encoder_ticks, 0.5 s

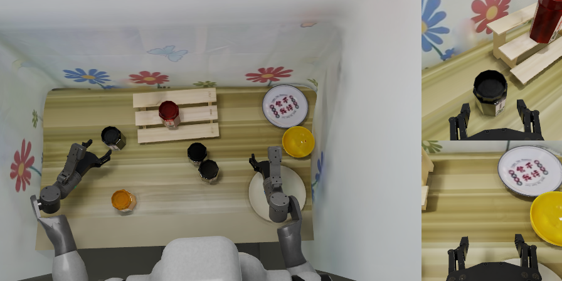R joints -22 13 -9 -118 21 44 -17, 411 -202 104, 77 5 -64, 5 -100 -2, 72. L joints 12 32 -22 -93 -11 23 -52, 450 379 139, 75 -42 -50, -49 -87 1, 72. Camera 129 -7 1502, 24 0 -97, -3 -100 0
1799,2198,1947,704,2283,2543,1857,72,2189,2412,1798,991,1920,2306,1458,72

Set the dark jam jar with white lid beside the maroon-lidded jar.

1756,2190,2013,743,2298,2503,1848,72,2189,2412,1798,991,1920,2306,1459,72
